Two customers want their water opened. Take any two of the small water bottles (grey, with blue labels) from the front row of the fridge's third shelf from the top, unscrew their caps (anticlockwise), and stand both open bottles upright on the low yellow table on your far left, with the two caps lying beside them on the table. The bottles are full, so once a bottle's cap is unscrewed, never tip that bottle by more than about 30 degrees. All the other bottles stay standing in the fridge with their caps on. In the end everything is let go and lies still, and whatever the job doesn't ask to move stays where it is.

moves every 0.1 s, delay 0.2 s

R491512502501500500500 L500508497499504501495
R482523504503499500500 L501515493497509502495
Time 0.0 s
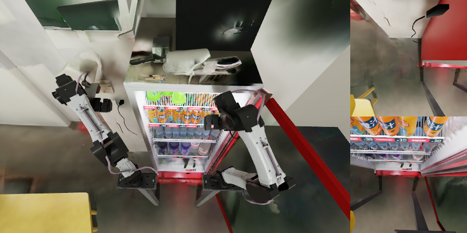C557 R555663350501590544600499501094 L411663375502589546600499498094

R477531505504500500500 L502520491496513504500
R486521503505504500500 L501512493499512505500
R488520504506505500500 L500510491499512505495
R485521506508505500500 L500509489500513506495
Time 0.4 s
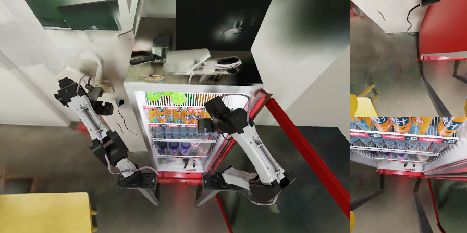C557 R547672351498590544600499507094 L412670374506591540600498491090

R482527507507505500500 L500512487499514507500
R488520506506506499500 L500507489500512506500
R489520506506506500500 L500507489500512506495
R484523508507505500500 L500510489500513506495
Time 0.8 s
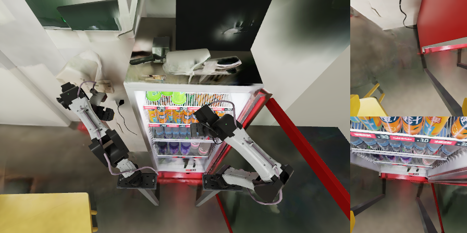C557 R540681352497588548600499507094 L412677371509593535598499478086

R481530508507504499500 L501513488499515507500
R487523507505504498500 L500508490500512506500
R488523507505505498500 L499508490500513506495
R484524509507504499500 L499510489500513506495
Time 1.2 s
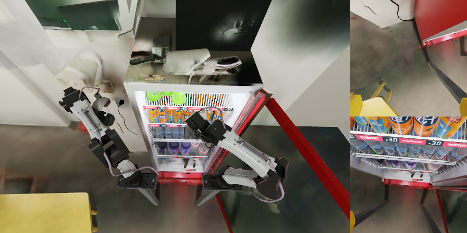C557 R533690354496586552600500507094 L413682369511595531594501466082

R480530508507504499500 L500513487499515506500
R487524506505504498500 L500509490500512506500
R488523507506504498500 L499509490500512506495
R484524509508504499500 L499510489500513506495
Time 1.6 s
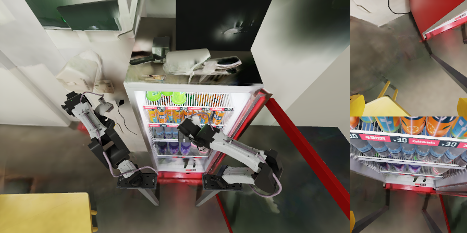C557 R526699356496583555600500508094 L413688366512596526589501454078

R481531509508503499500 L499513488499514506500
R489525506506504498500 L499509490500512506500
R489524506506504498500 L499509490500512506494
R485524508508504499500 L499510489499513506494
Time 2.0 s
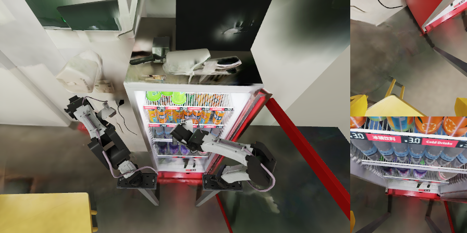C557 R518709358495581559600500508094 L413694363512597521582502443073

R481531508509503498500 L499514488498514506500
R490525506507504497500 L499510490499512505500
R491524506508504498500 L499510490499512505495
R487524509510504499500 L498512490499513506495
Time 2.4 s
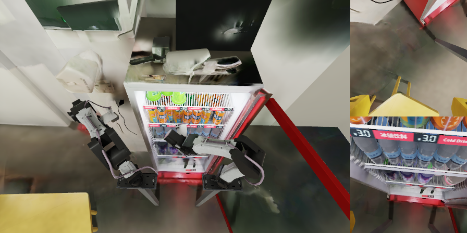C557 R512717359494578563600501508094 L413699361512598517575503434068

R484531508510503498500 L499515489498515506500
R491526506508504497500 L499510490499512505500
R492525506509504497500 L499510491499512505495
R488526508511504499500 L499512491499513506495
